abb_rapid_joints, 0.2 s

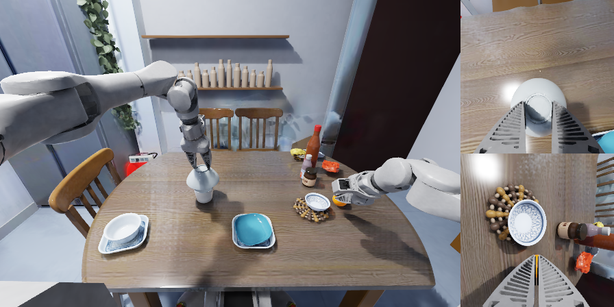R joints -85 -68 -9 -115 -24 -29 52, 342 -410 88, 64 -4 -77, 77 -3 64, 3. L joints -6 29 87 -58 -138 65 53, 427 147 177, 32 -5 -95, -16 -99 0, 51. Base. Camera -242 24 592, 88 0 -47, 0 -100 0
T_ROB_R: MoveAbsJ [-85.1,-68.5,-8.8,-115.3,-24.4,-29.4,51.7], vmax, fine, tool0;
T_ROB_R: g_MoveTo 3.5;
T_ROB_L: MoveAbsJ [-6.5,28.9,87.0,-57.5,-138.1,65.3,53.3], vmax, fine, tool0;
T_ROB_L: g_MoveTo 51.5;
Set_base [0.0,0.0,0.0];

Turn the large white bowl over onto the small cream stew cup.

T_ROB_R: MoveAbsJ [-84.6,-68.0,-9.5,-114.5,-24.8,-29.1,51.7], vmax, fine, tool0;
T_ROB_R: g_MoveTo 3.1;
T_ROB_L: g_MoveTo 10.4;
Set_base [-0.1,0.0,0.0];
